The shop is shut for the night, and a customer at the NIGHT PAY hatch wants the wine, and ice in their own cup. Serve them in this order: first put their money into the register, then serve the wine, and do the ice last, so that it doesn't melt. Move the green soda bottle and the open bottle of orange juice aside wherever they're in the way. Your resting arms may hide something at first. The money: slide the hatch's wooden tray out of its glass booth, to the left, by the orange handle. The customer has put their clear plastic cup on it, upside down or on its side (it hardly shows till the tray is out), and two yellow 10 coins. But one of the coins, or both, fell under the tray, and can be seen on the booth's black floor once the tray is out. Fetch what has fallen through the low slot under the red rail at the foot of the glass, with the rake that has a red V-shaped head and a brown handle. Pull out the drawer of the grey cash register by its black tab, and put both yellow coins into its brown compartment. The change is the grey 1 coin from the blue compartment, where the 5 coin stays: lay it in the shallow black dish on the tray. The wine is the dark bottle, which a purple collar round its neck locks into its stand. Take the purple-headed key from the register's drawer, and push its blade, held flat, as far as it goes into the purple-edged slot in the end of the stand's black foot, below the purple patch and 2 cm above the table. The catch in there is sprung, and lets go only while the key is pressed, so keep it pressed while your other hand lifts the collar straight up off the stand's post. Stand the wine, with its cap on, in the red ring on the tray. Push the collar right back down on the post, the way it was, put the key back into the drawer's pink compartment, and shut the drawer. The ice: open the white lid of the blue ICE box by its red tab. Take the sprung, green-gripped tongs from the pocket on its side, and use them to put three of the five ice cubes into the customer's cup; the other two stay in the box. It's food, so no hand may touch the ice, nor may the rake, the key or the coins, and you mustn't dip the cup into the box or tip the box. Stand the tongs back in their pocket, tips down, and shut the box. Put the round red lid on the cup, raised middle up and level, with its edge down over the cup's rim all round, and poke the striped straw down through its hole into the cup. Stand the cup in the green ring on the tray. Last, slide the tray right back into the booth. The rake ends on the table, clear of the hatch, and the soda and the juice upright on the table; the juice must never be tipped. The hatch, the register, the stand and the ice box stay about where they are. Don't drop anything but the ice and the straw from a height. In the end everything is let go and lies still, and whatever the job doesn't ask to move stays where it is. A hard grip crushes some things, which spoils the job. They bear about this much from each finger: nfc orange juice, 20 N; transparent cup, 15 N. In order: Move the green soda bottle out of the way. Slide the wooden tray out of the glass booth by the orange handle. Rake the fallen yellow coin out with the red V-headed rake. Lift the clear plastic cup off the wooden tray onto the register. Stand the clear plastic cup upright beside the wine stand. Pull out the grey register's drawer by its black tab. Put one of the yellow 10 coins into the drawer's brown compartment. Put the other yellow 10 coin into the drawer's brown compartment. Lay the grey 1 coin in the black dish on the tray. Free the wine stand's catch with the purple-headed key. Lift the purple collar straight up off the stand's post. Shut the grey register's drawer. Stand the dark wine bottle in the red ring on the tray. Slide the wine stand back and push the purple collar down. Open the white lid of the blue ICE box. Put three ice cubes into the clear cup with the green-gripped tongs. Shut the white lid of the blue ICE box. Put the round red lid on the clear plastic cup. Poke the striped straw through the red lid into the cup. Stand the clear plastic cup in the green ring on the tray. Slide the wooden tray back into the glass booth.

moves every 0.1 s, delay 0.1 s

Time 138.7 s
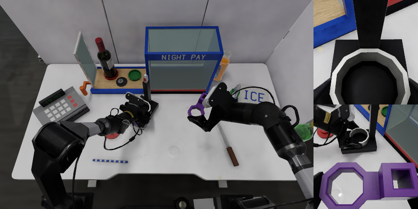C562 R535651322437565543557501582088 L486710350535571562587500451074

L504486508505499497490
L504487508504499497490
L504487508504499497490
L504488508504499497490
L504488507504499497490
L503489507504499498490
L503489507504499498490
L503490506504500498490
L503490506503500498490
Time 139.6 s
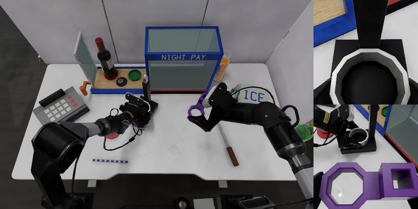C562 R535651322437565543557501582088 L486710349534571562587500451074

L503490506503500498490
L502491506503499498490
L502492506503499498490
L502492505503500498490
